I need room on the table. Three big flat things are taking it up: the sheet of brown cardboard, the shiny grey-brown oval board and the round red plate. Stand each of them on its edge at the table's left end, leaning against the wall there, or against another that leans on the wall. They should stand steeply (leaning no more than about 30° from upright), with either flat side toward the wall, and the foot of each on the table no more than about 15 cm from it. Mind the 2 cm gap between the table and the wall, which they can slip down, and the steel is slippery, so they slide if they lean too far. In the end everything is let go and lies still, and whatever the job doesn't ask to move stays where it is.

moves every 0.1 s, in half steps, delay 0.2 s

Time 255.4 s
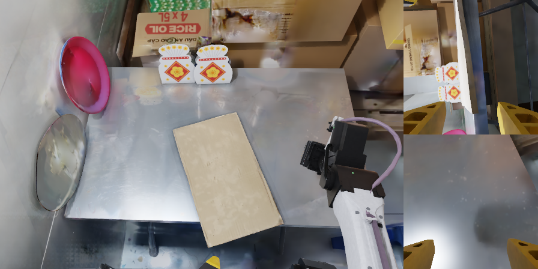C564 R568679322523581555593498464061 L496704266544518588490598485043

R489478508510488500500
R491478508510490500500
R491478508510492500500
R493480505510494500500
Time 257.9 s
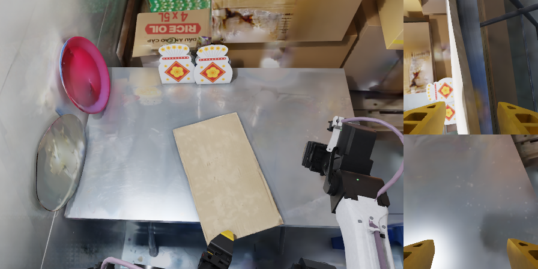C564 R567676323519577561596499471061 L506706280551524583487597480039

L496484503500500502484
L496464503504500497488
L498452502505502495494
L494442503509502496494
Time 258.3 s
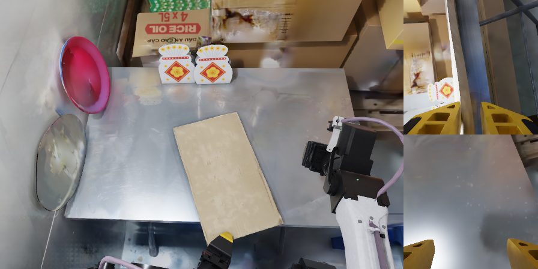C564 R567676323519577561596499471061 L506705281550524583486597481013

L494438501512502498500
L494440501509500496493
L494448501509500496494
L492466502506500499500
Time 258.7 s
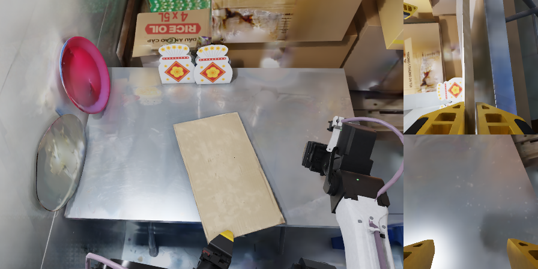C564 R567676323519577561596499471061 L506697281552519583489598485005

L490482502
L492486502
L492490500
L492490500
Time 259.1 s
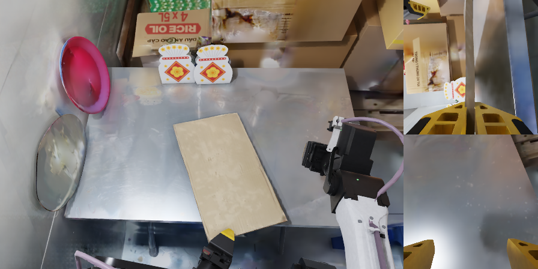C564 R567676323519577561596499471061 L506693281552516584490599487003

L492490500
L492490502
L496494501
L496496501
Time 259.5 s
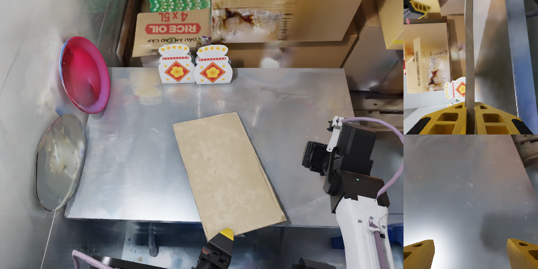C564 R567676323519577561596499471061 L506692281552516584490599487003

hold
hold
hold
hold
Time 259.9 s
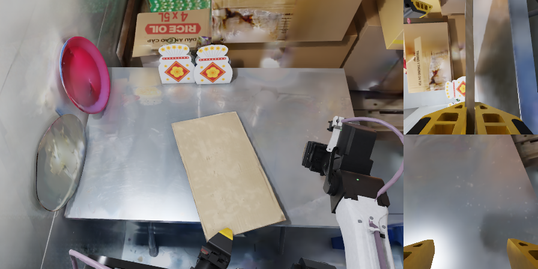C564 R567676323519577561596499471061 L505692281552516584490599488003

hold
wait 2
L502488508498496498497
L503476516495494497497
L506438531487488484497
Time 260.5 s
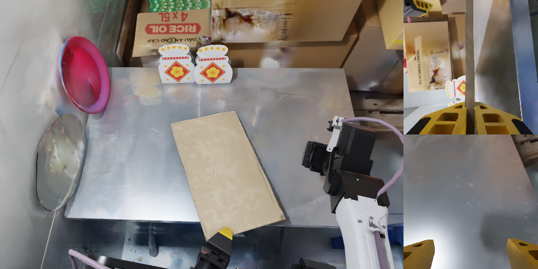C564 R567676323519577561596499471061 L505692281551516584488599488003

L507412548481480475497
L509384557474476462497
L511374559469478455497
L506376560467478454497
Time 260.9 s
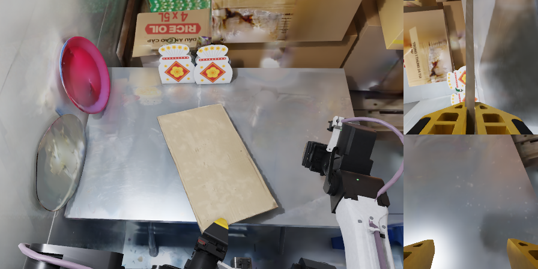C564 R567676323519577561596499471061 L502684287543521588485598484003

L504378560464480452497
L501382559464480452497
L499386557464480450497
L494390554464480450497
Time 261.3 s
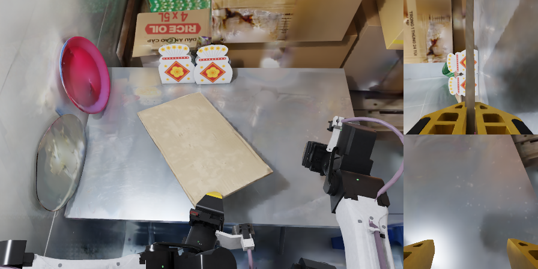C564 R567676323519577561596499471061 L498666298531530590500595469003

L490394551463482448497
L484400546465482448497
L482404542469480447497
L477410539471480446497
